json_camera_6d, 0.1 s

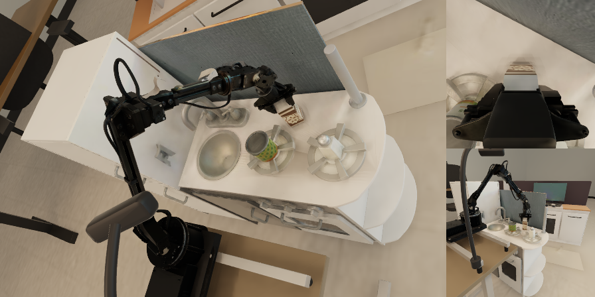R 143 -109 798, 55 25 80, 81 -39 -43, 38. Camera 700, -58 -39 -72
{"arm": {"position": [0.143, -0.109, 0.798], "rotation": [-0.204, -0.884, 0.421, 0.810, -0.394, -0.435], "gripper": 0.038}}

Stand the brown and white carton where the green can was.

{"arm": {"position": [0.144, -0.109, 0.803], "rotation": [-0.211, -0.885, 0.415, 0.810, -0.396, -0.433], "gripper": 0.050}}
